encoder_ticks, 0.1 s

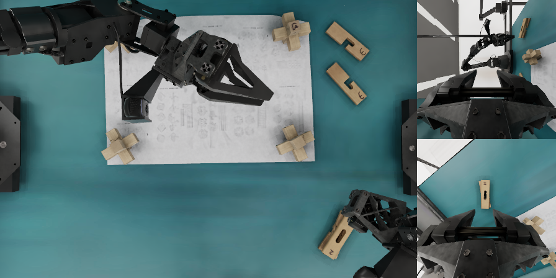R joints 30 -19 58 12 39 -35, -143 -275 79, -23 12 -97, 54 84 -2, 47. L joints 26 19 21 -113 65 -135, 67 -58 232, -50 -86 0, 0 0 -100, 55. Camera -4 6 698, 2 0 -100, 1 -100 0
2387,1828,2704,2179,2494,1652,47,2342,2266,2282,762,2783,508,55

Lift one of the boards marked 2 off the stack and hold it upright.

2387,1828,2704,2179,2494,1652,48,2342,2266,2282,761,2783,508,57
